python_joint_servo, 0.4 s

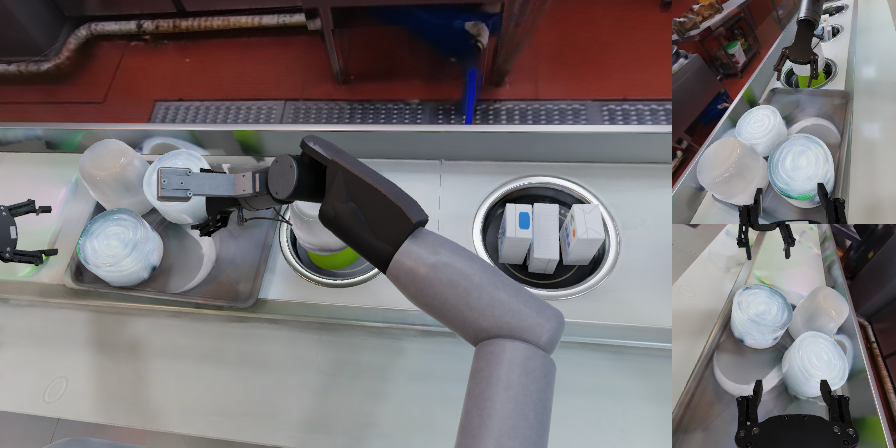R joints 80 13 -80 -69 40 19 39, 511 198 250, 16 82 -55, 93 5 35, 69. L joints -119 83 126 -64 -57 -16 -80, 447 449 267, 42 -69 -59, -91 -33 -26, 69. Camera 103 -189 961, 46 19 -87, 10 -98 -16
right.servo_j([1.394, 0.236, -1.393, -1.210, 0.689, 0.331, 0.687])
right.gripper.move(0.069)
left.servo_j([-2.080, 1.450, 2.192, -1.109, -0.994, -0.283, -1.390])
left.gripper.move(0.069)

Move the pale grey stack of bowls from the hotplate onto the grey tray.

right.servo_j([1.611, 0.598, -1.486, -1.161, 0.929, 0.373, 1.067])
right.gripper.move(0.070)
left.gripper.move(0.070)
